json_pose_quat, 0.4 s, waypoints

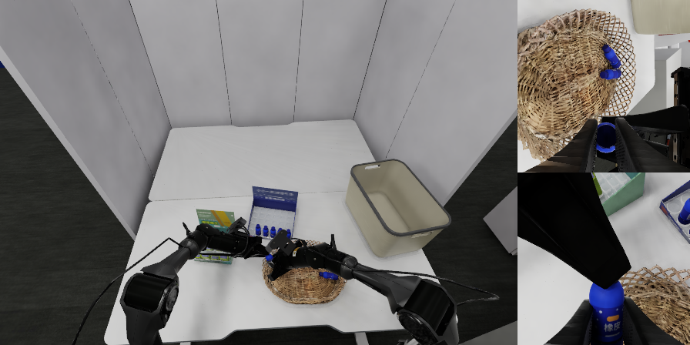R 298 0 164, 32 54 -78, 74 -65 -15, 22. L 323 29 181, 0 -83 -56, -14 -56 82, 14. Camera -90 43 994, 70 -1 -72, -5 -100 -3
{"right": {"position": [0.298, 0.000, 0.164], "rotation": [0.198, -0.868, -0.368, -0.270], "gripper": 0.022}, "left": {"position": [0.323, 0.029, 0.181], "rotation": [0.466, 0.882, -0.062, 0.031], "gripper": 0.014}}

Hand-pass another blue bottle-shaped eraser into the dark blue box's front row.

{"right": {"position": [0.298, 0.000, 0.163], "rotation": [0.199, -0.868, -0.366, -0.270], "gripper": 0.039}, "left": {"position": [0.322, 0.028, 0.180], "rotation": [0.466, 0.882, -0.060, 0.027], "gripper": 0.000}}
